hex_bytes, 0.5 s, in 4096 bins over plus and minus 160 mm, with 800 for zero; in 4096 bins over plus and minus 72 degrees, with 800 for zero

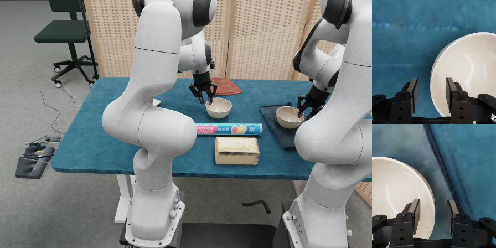R 510 745 1001, -20 98 8, 93 21 -29, 30. L 91 746 1120, 20 98 -6, 94 -21 -28, 30. Camera 821, 0 62 78, 100 0 0

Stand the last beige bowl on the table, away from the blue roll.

7A392637D8007F87FC2D57FE7FC81B8038057FFFFF
